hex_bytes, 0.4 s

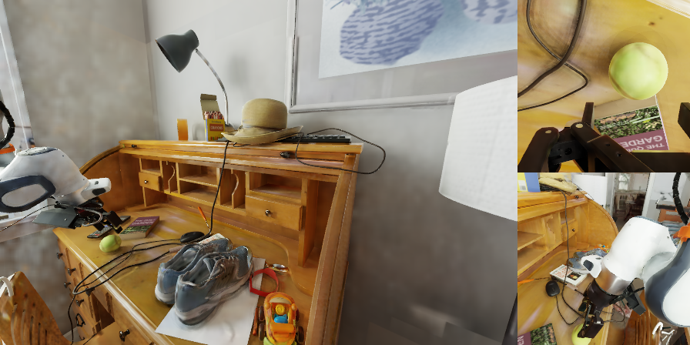R -554 348 615, 9 90 42, -98 0 20, 80. Camera 437, 0 19 98, 100 -1 0

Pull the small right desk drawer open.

78B2F45B596564F9E214D
